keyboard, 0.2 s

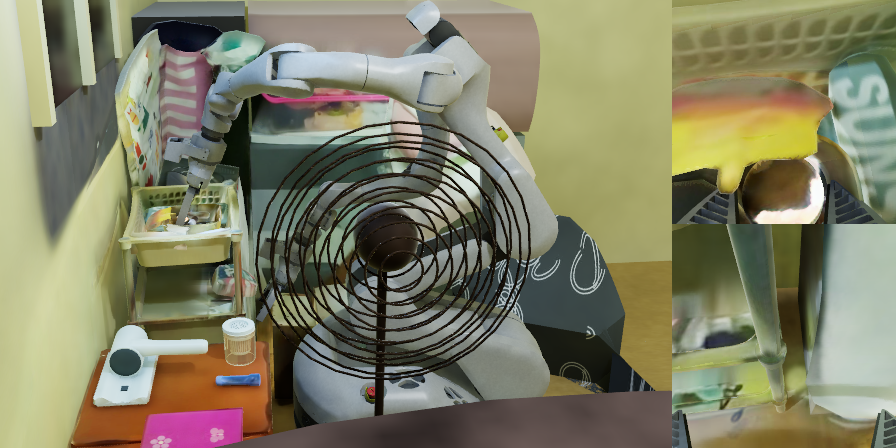R -219 1039 2122, -51 86 -4, -4 2 100, 119. L -400 696 1944, -37 93 5, -2 -7 100, 57. Base. Camera 742, 0 34 94, 100 0 0

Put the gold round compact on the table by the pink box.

-
